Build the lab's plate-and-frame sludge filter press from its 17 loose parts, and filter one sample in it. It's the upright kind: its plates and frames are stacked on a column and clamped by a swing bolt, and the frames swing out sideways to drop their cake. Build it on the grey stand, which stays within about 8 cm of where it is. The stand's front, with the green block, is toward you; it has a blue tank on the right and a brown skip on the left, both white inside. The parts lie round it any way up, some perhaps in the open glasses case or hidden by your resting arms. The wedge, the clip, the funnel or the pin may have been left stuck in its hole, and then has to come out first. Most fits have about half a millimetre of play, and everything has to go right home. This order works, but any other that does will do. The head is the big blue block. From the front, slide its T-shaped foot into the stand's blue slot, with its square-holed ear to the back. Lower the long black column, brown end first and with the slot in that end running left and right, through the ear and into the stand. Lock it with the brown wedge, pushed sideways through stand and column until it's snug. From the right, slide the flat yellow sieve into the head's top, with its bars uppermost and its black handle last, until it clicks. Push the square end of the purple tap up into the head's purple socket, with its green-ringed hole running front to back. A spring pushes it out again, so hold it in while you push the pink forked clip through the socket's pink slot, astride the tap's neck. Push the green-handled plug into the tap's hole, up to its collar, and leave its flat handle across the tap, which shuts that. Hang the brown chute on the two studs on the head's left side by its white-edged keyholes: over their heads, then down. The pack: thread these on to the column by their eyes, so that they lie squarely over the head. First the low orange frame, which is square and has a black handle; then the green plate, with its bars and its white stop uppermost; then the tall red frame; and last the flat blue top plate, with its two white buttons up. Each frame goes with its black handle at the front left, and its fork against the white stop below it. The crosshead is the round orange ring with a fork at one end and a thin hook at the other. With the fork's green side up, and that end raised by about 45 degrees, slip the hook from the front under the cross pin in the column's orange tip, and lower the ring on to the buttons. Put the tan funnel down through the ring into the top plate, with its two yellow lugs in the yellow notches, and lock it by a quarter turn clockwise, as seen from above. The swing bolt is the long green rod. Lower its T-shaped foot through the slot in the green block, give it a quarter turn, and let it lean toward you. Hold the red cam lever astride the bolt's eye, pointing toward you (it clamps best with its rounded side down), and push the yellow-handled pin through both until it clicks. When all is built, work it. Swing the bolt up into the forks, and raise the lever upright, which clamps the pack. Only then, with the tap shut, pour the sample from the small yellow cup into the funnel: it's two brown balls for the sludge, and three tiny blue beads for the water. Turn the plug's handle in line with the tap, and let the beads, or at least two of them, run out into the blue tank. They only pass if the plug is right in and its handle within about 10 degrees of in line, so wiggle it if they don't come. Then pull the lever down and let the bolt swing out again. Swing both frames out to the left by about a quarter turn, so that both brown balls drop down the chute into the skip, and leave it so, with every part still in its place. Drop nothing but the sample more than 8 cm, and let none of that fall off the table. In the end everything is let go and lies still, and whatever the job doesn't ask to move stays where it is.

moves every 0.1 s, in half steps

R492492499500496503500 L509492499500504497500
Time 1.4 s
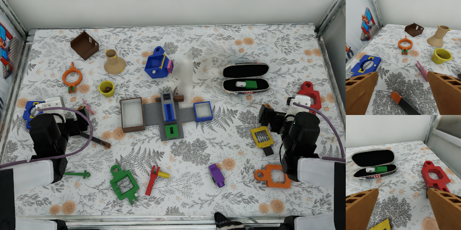C565 R585697346512545588599503485094 L412697345484547587598499519093

R483484497498492504500 L518484494499508496500
R477478495497488507500 L524476493501512494500
R470468497499486508500 L530466493503514493500
R466466500500484510500 L534466493504516492500
R462470502500482510500 L539472492501518492500
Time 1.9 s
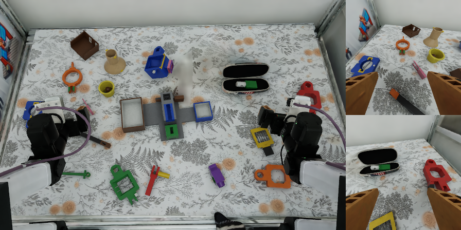C565 R583695344507548587599505489094 L414694344488548587599497515093

R459468505501482512500 L541476493500520490500
R457464506502480513500 L543476491500520490500
R456458507502480513500 L543476491502520489500
R454456508503480515500 L544474493502520489500
R451456508502478516500 L550470491503522488500
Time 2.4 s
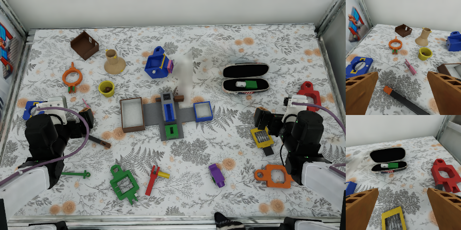C565 R578693343497551586599511498094 L419692342498549587600493506093

R449458504502478516500 L556468489502524486500
R441454500500474517500 L565462488503530483500
R433450499500470520500 L570460484502532482500
R424448497499466523500 L580456482502538479500
R420448495497464527500 L592450481504542478500
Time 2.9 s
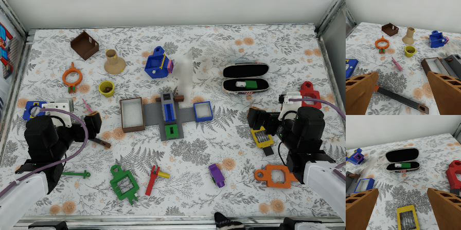C565 R570689342482552584598519509094 L428689339513549586599486493093

R411448490495458528500 L601446480504546475500
R404446485495456531500 L605442479505548472500
R423452489496464525500 L580446487505538477500
R419452487496462525500 L581444486505538477500
R412450484495460528500 L587442484507540475500
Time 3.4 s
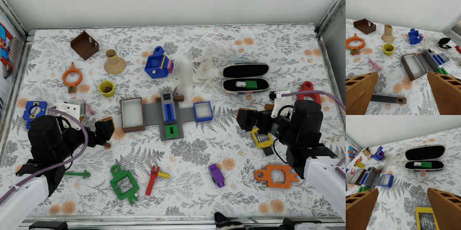C565 R557685340459552575591532527094 L442685335538548579592474472093

R426454486497466524500 L574446486508534480500
R421456485496462525500 L580444485508538477500
R417460483493460527500 L583442482509540474500
R429464487493466525500 L572446488509534479500
R428468485493466525500 L571454489509534479500
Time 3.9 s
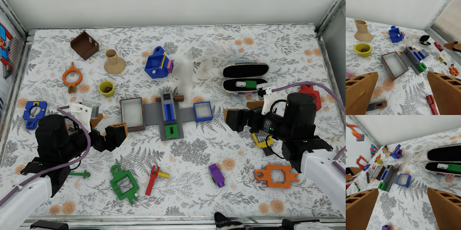C565 R544680338437547562577545544094 L456682330560543568580463453093

R432472484492468523500 L567458491509532479500
R431472486493466522500 L569460493511532477500
R446470490496472518500 L555456498513526481500
R454472491497476517500 L537454503514518485500
R457474491497478517500 L525456507515512490500
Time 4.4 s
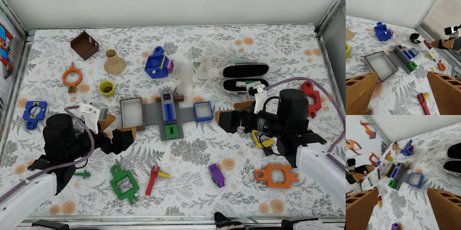C565 R535679335426543551567554551094 L464682328571538560571456444093

R457478491499478516500 L520460508513510491500
R459476495500480514500 L517462507511508492500
R463470500503482515500 L516464508510508493500
R463466504506482515500 L515466507511508495500
R463464504508482514500 L513468508511506495500
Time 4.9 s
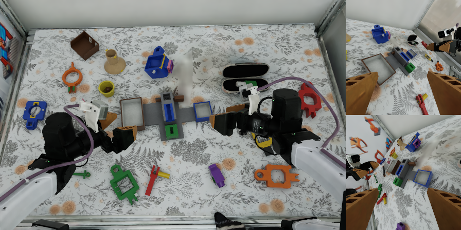C565 R531681333420542543560560553094 L465679328573535559568456441093

R466464504508484514500 L509476506508504497500
R472464505508486511500 L505488504
R477464506510488510500 L501496502
R483466507509490509500
R483468507509492509500
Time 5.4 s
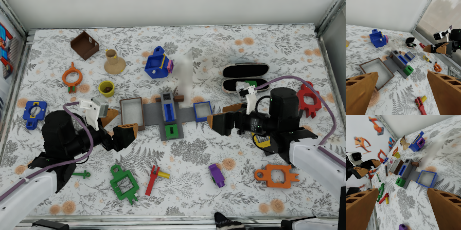C565 R529680333418540540557562554094 L466677329574533559567457439093

R483468507509492509500
R485470506507492507500
R487474507509494506500
R492484503505496504500
R496494501
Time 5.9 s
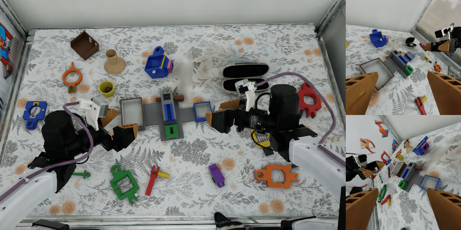C565 R527676334415536540553561559093 L466677329574533559567457439093

hold
hold
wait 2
L504510529494494502500
L511518556490490503500
L513520577486486505500
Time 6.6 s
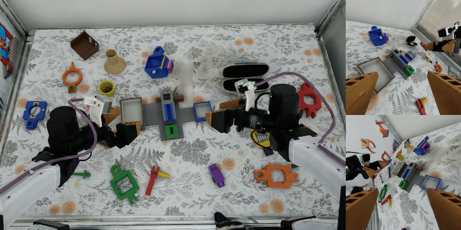C565 R527676334415536539553561559093 L468680332574536557567455441093

L510514589489480505500
L506510594489478505500
L504516588487478507500
L503524586483478507500
L503532584479478508500
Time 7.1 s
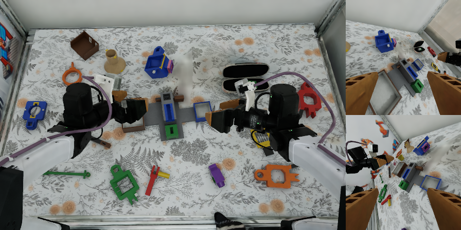C565 R527676334415535539553561559093 L472681348569540561572453449093

L504536581477478509500
L503542579477478509500
L501544578475478510500
L500544576475478510500
L499546574474478511500
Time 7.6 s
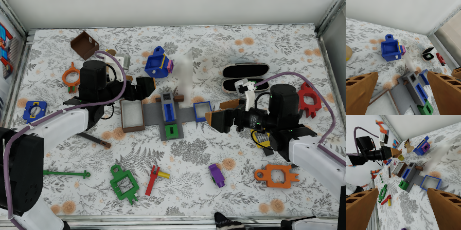C565 R527676334415535539553561559093 L475684367561548563578451461093

L499546567475478510500
L497546558475480510500
L495546545477482509500
L494544536479484508500
L491540529481486508500
